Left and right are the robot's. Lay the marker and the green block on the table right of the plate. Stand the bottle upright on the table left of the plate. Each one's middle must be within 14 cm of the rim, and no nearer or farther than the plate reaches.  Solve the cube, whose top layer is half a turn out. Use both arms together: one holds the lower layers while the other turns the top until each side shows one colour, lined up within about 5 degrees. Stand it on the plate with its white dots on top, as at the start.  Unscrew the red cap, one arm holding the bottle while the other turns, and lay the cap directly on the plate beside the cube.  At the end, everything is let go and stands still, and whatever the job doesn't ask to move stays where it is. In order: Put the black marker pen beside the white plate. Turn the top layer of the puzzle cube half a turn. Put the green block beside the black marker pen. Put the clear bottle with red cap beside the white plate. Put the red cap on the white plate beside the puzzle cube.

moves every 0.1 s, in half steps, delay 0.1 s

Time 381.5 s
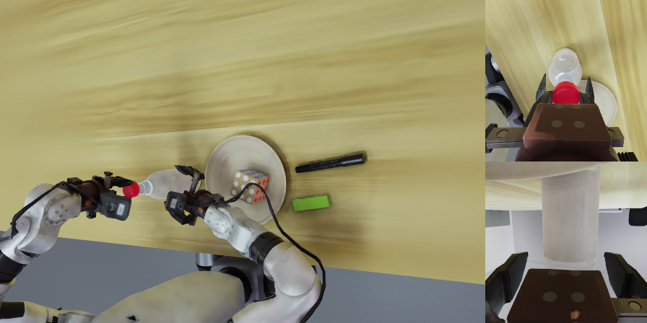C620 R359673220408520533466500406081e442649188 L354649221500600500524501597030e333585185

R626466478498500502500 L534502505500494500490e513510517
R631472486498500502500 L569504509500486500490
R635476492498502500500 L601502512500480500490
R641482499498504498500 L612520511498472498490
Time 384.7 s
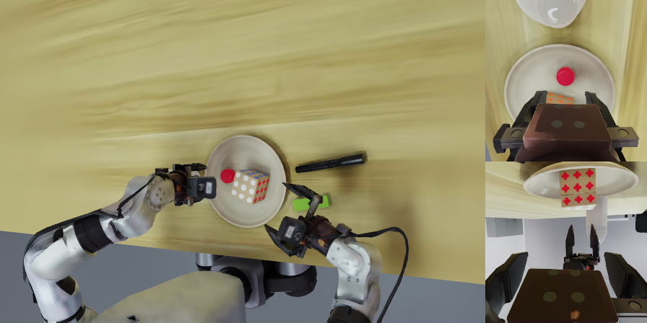C620 R421666217411527537461498408081e457625168 L380675224498600500496499600045e355605200

L504496500
L504496500
L502496500
hold
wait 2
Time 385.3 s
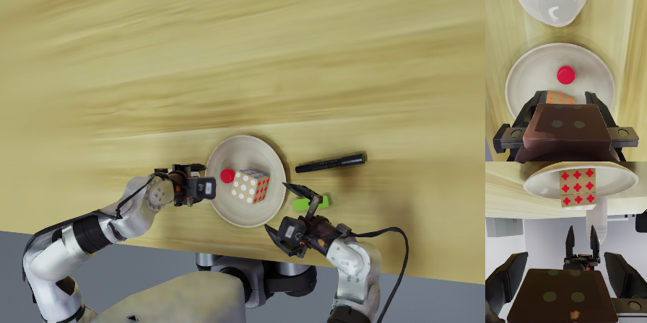C620 R421666217411527537461498408081e457625168 L381674224499600500495500600045e355604200

hold
hold
hold
hold
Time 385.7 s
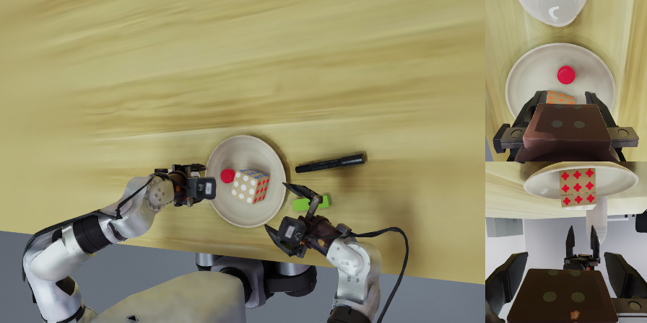C620 R421666217411527537461498408081e457625168 L381674224499600500495500600045e355604200

hold
hold
hold
hold
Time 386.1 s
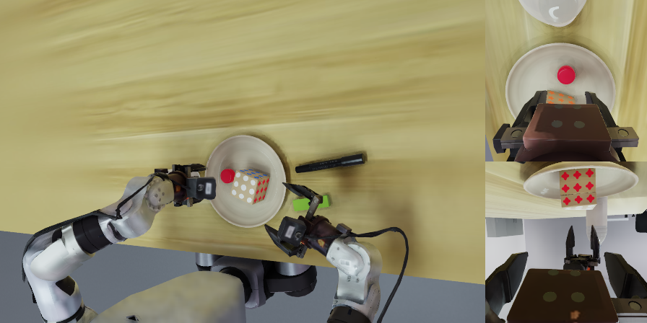C620 R421666217411527537461498408081e457625168 L381674224499600500495500600045e355604200

hold
hold
hold
hold
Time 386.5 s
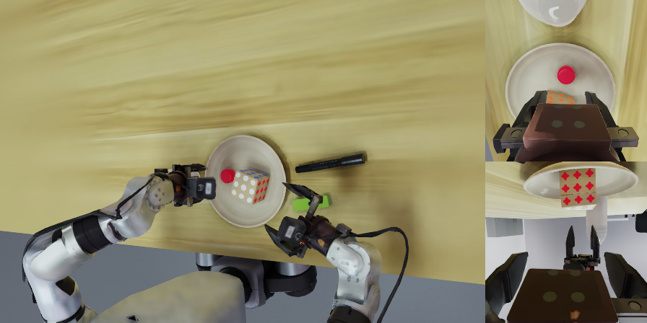C620 R421666217411527537461498408081e457625168 L381674224499600500495500600045e355604200

done
